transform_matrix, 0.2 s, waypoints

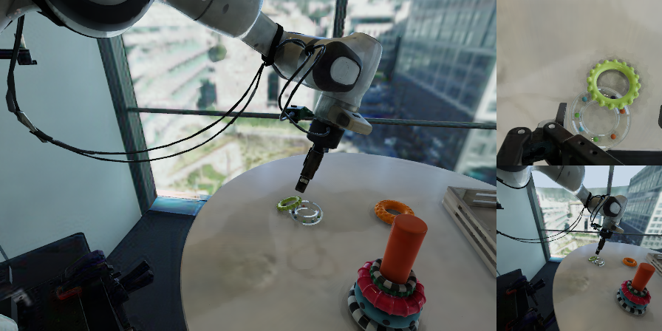R 656 -63 75, -34 12 -93, 80 55 -23, 88. Camera 204 -434 436, 54 70 -47, 79 -62 -1
matrix: -0.490 0.802 -0.343 0.656 0.825 0.554 0.117 -0.063 0.284 -0.226 -0.932 0.075; gripper: 0.088

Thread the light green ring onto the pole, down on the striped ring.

matrix: -0.471 0.818 -0.329 0.651 0.833 0.535 0.137 -0.053 0.288 -0.209 -0.934 0.074; gripper: 0.087
